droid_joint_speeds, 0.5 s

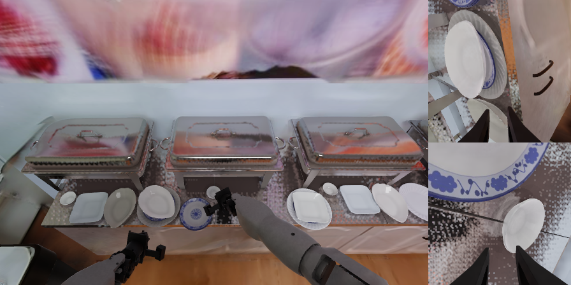R joints -27 -10 57 49 55 -6 23, 626 29 42, 52 29 -80, 70 38 60, 26. L joints -8 53 -41 -95 -41 24 12, 432 331 112, 68 -4 -74, -72 17 -67, 18. Torso joints -30. Base. Camera 159 62 980, 66 -1 -75, 0 -100 0

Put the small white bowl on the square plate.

[-0.02, 0.03, 0.00, -0.07, 0.00, 0.01, -0.02, 0.71, 0.00, 0.00, 0.00, 0.00, 0.00, 0.00, 0.00, 0.79, 0.000, 0.000, 0.000, 0.000]
